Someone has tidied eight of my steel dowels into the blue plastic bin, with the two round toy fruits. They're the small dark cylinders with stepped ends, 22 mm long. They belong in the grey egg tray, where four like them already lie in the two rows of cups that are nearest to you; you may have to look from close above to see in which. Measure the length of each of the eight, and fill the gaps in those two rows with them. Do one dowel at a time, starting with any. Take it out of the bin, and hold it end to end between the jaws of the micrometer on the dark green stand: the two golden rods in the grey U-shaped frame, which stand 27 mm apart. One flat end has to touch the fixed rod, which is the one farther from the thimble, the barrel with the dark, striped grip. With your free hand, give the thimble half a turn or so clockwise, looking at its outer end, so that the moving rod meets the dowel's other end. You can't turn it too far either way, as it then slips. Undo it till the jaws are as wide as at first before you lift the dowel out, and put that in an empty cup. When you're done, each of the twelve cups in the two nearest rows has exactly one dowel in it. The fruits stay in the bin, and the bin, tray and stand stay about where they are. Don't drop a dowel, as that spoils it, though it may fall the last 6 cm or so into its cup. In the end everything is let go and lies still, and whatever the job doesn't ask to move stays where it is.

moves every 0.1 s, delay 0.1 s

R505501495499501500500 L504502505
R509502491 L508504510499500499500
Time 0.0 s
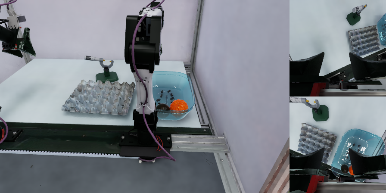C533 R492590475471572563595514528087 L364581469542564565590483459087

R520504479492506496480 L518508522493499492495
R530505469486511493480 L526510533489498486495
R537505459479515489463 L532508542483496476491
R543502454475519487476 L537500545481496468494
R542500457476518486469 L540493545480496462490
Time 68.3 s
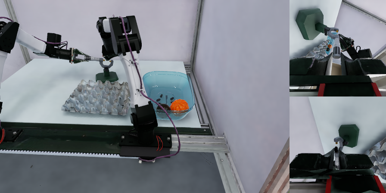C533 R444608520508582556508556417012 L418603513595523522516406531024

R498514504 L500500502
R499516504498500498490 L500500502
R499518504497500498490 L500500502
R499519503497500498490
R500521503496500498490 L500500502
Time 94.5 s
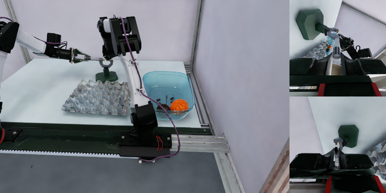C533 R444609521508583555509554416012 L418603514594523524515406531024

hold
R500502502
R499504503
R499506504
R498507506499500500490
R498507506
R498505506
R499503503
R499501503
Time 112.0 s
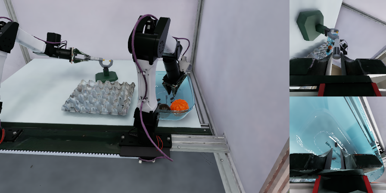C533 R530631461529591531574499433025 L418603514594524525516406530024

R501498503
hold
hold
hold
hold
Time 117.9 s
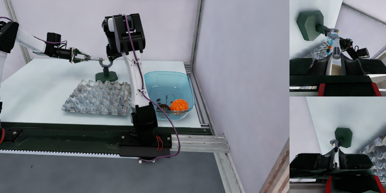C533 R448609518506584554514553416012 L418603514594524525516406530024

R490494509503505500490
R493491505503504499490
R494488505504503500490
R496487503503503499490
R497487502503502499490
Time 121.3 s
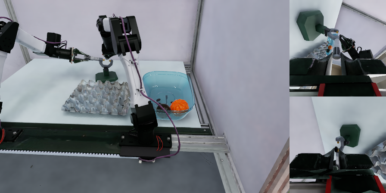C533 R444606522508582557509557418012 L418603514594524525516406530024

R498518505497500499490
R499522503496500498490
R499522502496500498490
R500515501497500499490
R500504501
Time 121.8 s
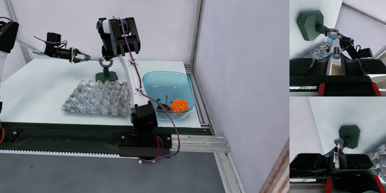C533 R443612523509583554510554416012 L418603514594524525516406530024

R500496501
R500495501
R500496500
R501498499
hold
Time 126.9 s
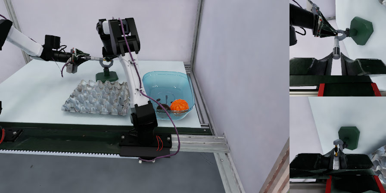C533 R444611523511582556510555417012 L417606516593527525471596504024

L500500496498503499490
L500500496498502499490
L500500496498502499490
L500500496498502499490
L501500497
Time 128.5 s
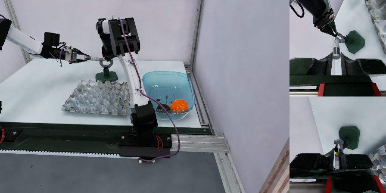C533 R444611523511582556510555417012 L417606514595523520493579439024

R498503500 L500499498411476482490
R498503500 L500499499410476481490
R499504499 L500498499409476481490
R499505499 L501498498408476480490
R500504499 L501498498408476480490
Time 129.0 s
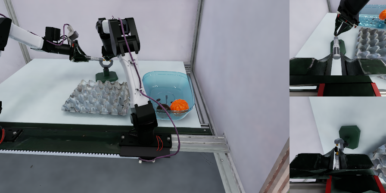C533 R443610523510582556510555417012 L417605513595522521523492403024

R500504500 L501497498407476480490
R501504500 L501497498406476480490
R501503500 L501498498405476480490
R502501500 L501498498405476479490
R502500500 L501498500414478481490
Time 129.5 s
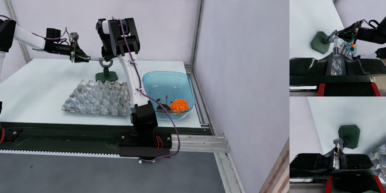C533 R443611523509583555510554416012 L418603512595522524530412463024

R502500500 L501499501423481483490
R502499500 L501499503446485489490
R502498499 L500500506467489494490
R504494496501500499490 L500500509484491498490
R506489494 L500500511492492500490
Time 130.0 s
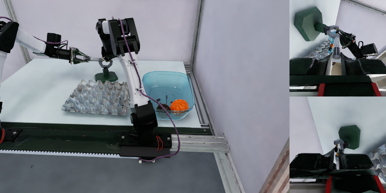C533 R443611523509583555510554416012 L418603511595522520517405526024

R510479481 L500500512496493501490
R513469469501499498490 L500501512497493502490
R508466445498494494490 L499501512499493502490
R501463429496490490490 L499501512500494502490
R489477417492484485490 L499501511501494503490
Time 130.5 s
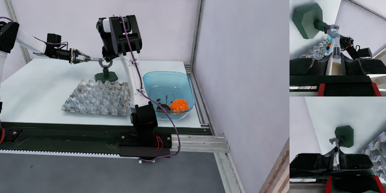C533 R445606511510585552514551415012 L418602511596522520515406531024

R482493411487481481490 L499501511502494503490
R482509409484480477490 L499501511503494503490
R486516410482480475490 L499501511503495503490
R490516410483480474490 L499501510503495502490
R493512411484481475490 L499501510503495502490
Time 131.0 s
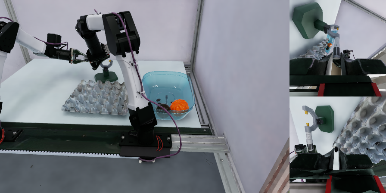C533 R431608479515590540547530417012 L418602511596522520515406532024

R495512412485482475490 L499501510503495502490
R496513413485483476490 L499501509503495502490
R499515423489489480490 L499501509503496502490
R501519433492494483490 L499501508502496502490
R506522452496500487490 L500500507502497502490
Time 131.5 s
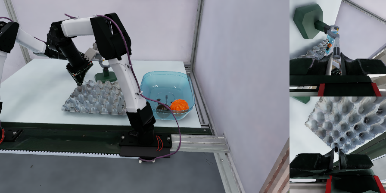C533 R421612448523592532571507430012 L418603512595523521515406532024

R509523465497503490490 L500500506502497502490
R511520479499504493490 L500500505502498501490
R511516488500504494490 L500500503
R509512493500503496490
R506509495501502497490
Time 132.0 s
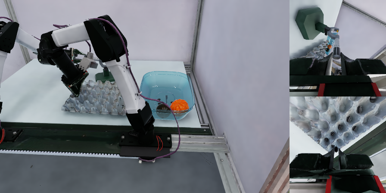C533 R421618439529591530570501429012 L418603513594524524516407532024

R506507496500502497490
R507506496500501497490
R507505496500501496490
R508504496500501496490
R508504496500501496490
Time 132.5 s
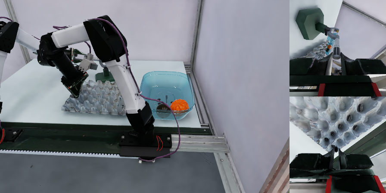C533 R421619439528591530570502428012 L418603513594524524516407532024

R508504496500501496490
R508504497500501496490
R507502498500500497490
R506501499
R505500500
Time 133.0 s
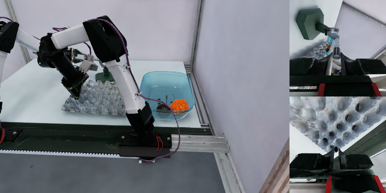C533 R422620438530591529569501428012 L418603513594524524516407532024

R504499500
R502498500
R501498500
hold
hold
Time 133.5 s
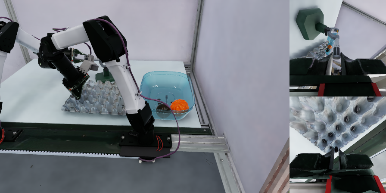C533 R423620438532590530569500428012 L418603513594524524516406531024

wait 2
R500505500
R499512500
R499519501
R496523502
R493520503501500503490
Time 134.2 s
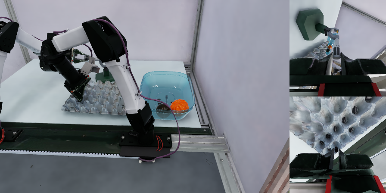C533 R425624437534590529569497428012 L418603513594524524516406530024

R492517504501500503490
R491511504501500503514
R492509504501500502507
R494507503501500502506
R495506502
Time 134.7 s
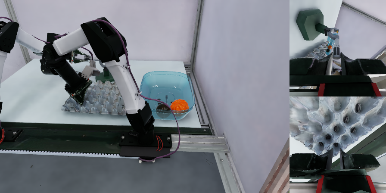C533 R424627437533590529569498428019 L418603513594524525516406530024

R495506502
R495505502
R496504502
R497497501
R497489499
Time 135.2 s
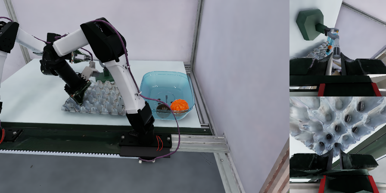C533 R423628438531590530569500428019 L418603513594524525516406530024

R499472498
R500457497
R516456501
R534462503
R561472509499502498500
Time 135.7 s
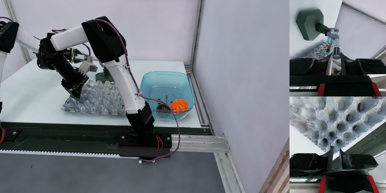C533 R423620437530590531570501429019 L418603513594524525516406530024

R579476515499503498500
R590482521500503499500
R587485523501502501500
R582489523502500502505
R579491524502499501505
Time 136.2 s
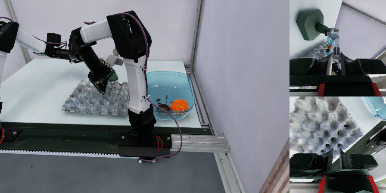C533 R456615443535590525563497422019 L418603514594524525516406530024

R579493524502497501505
R579494525502497500500
R580495525503496500500
R579495526503495500500
R575504525503493501500
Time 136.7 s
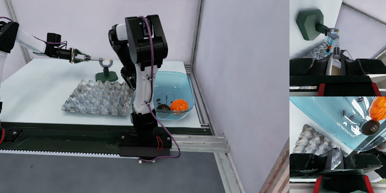C533 R490615451538590521556495417024 L418603514594524525516406530024

R570512525503492501500
R552523523504491502500
R538529523505490503500
R521529522506490503500
R512526521506492503500
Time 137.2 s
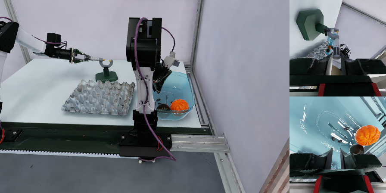C533 R512625454538591518557492418024 L418603514594524525516406530024

R506515520508494502500
R504508519508496502500
R502504517507497502500
R502502514506498503500
R501501511505499503500
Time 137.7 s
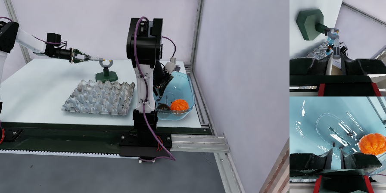C533 R514631456538590522561494421024 L418603514594524525516406531024

R500499509505499503500
R500498509504499503500
R500498509504499503500
R500498508504499503500
R500497508504499502500
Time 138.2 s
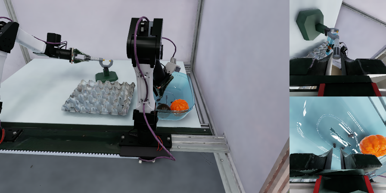C533 R514631457536590523561496421024 L418603514594524525516406531024

R499498506503499501500
R499498504
R500498502
R500498501
hold
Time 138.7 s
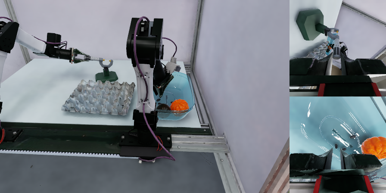C533 R514631459535590526562499421024 L418603514594524525516406531024

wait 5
R500501501500499500500
R500503502501498500500
R500507501
R500512501
R499516499
R499517499
R499515500
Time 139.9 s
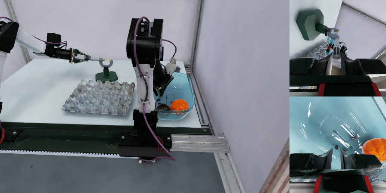C533 R514633459535589528563500422024 L418603514594524525516406531024

R499515500
R499514499
R499513498
R499511497
R499510497
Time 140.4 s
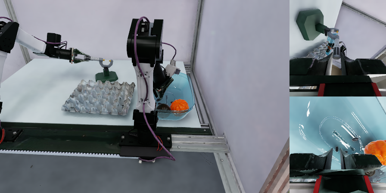C533 R514635460535589529563500422024 L418603514594524525516406531024

R499509497
R499509497497499501500
R499509496497499501500
R499508496
R499505497499500501476
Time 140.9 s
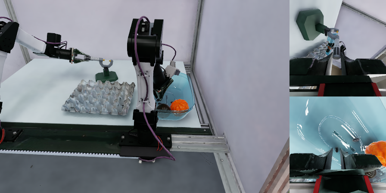C533 R514637459535590527563499423024 L418603514594524525516406531024

R500501500500500500476
R500500501500500500485
R500500501500500500489
R500500500500500500489
R500500500500500500489
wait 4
R500493500
R500486500
R497466503
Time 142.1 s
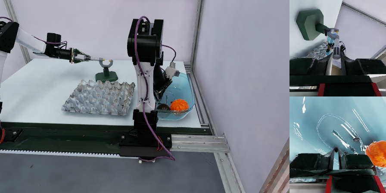C533 R514638459534590527563499423011 L418603514594524525516406531024

R495446506501501501490
R482431519505504504490
R469428525508507507490
R451442531509511513490
R440457535509514517490
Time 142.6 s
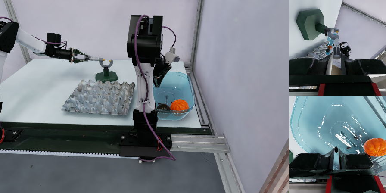C533 R508616470532588534561509421011 L418603514594524525516406531024

R436473539509517520490
R434482544510518521490
R433483548512519521490
R433479553514520521490
R433476557516521521490
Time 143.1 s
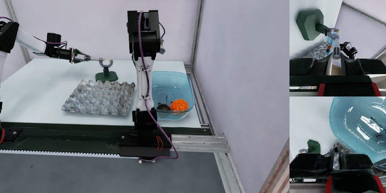C533 R485610487518590540544529415012 L418603514594524525516406531024

R433475560517521522490
R433476561517519521490
R433477562516518519490
R437483556513514515490
R442488549510511510490
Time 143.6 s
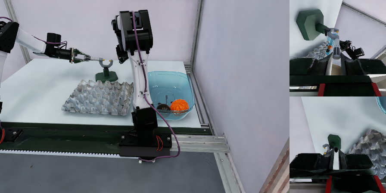C533 R460606509508585551519549415012 L418603514594524525516406531024

R456495536507508506490
R467498527505506503490
R480499515503505501490
R485498511503504500490
R489495506503503499490
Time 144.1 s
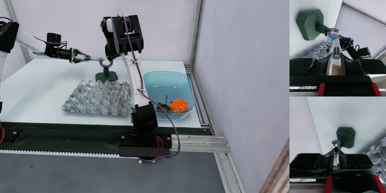C533 R447610520506584554512553416012 L418603514594524525516406531024

R491494505503503499490
R492492504503502499490
R493491504503502499490
R494491503503502499490
R495490501503502499490
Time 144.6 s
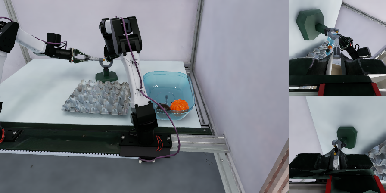C533 R446611521506584554511553416012 L418603514594524525516406531024

R495490501503502499490
R495490501503501499490
R495490501503501499490
R496491500
R498493500
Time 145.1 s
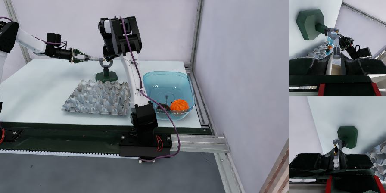C533 R444610521507583555511554417012 L418603514594524525516406531024

R501496500
R502496500
R502496500
R501497500
R501497499
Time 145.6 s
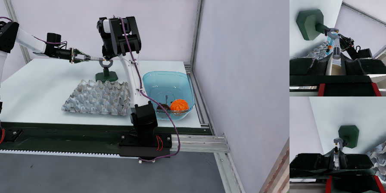C533 R444609521508583556511555417012 L418603514594524525516406531024

R501498499
R501498499
R501498500
R501498500
R501498500
R500498500
R499498499
R499498499
R500498500
hold
R500500501
R498503502
R498505504499500500490
R497506505
R497507505
R497513504
R499519502497500499490
R499519502497500499490
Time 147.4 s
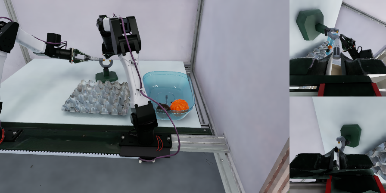C533 R444606522507581558511557418012 L418603514594524525516406531024

R499520502496500499490
R499519502497500499490
R498519502497500499490
R498518502497500499490
R499512502
R499505502
R499498502
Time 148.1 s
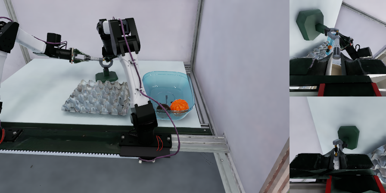C533 R444613523509584554512553416012 L418603514594524525516406531024

R499495501
R499495501
R499495501
R499495501
R500495501
R500496501
R500496501
R500496501
R500497500
R500497500
R499498500
hold
R501498500
R502499500500500499490
R503499500500501499490
R504499501
R505499501 L500500500513503503490
R505500501500501498490 L500500500526507507490
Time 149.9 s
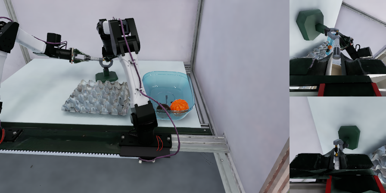C533 R443612523508583555511554417012 L418603514594524525516406530024

R504500500 L500500500548512512490
R504500500 L500500500565516517490
R504501500 L500500501577519519490
R504501500 L500500501583520521490
R504501500 L500499501586521522490
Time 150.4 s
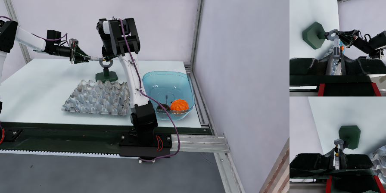C533 R443611523508583555511555417012 L418603513594523524530411465024

R504502499 L500499502588522522490
R504503498 L500499502590523523490
R503504498 L500498501592523523490
R502504498 L500498500591523523490
R502504498 L500498500590523522490
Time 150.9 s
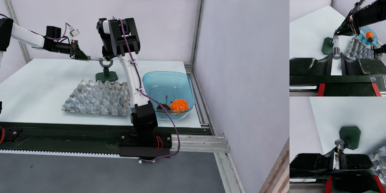C533 R444611524510582556511555417012 L418605513594524523527485405024

R502503498 L500498500585522521490
R501503498 L500497500579521520490
R502503498 L500497499571519518490
R502503498 L500498499564517516490
R501503499 L501498498558515515490
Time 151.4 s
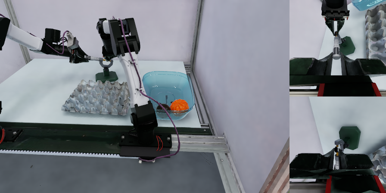C533 R444611524510582556511555417012 L417606514594525522499567426024

R501503499 L501498498554514514490
R500503498 L500498498550513513490
R498503498 L500499498548512512490
R497503497 L500499498545511511490
R496503497499499500490 L500499498543511511490
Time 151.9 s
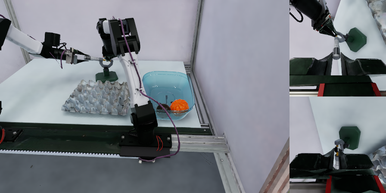C533 R444611524510582556511555417012 L417606515594526522480594474024

R496503497 L500499497531508508490
R496503497 L501500497521506505490
R496503497 L501500497513504502490
R496503497 L500500497509504501490
R496503497 L500500498507503501490
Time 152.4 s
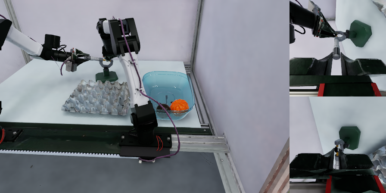C533 R444611524510582556511555417012 L417606515593527523473596497024

R497503497 L500500497505503500490
R498503498 L500500497504503500490
R499503498 L500500498502502499490
R499503498 L501500498
R499503498 L500500498
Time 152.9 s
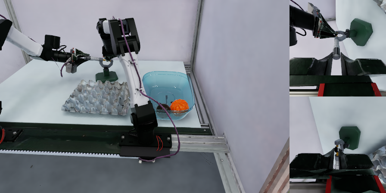C533 R444611524510582556511555417012 L417606515593527524471596503024

R500503498 L500500498
R500503498 L501500498
R500503498 L501500498
R500503498 L501500498
R500502498 L501500498
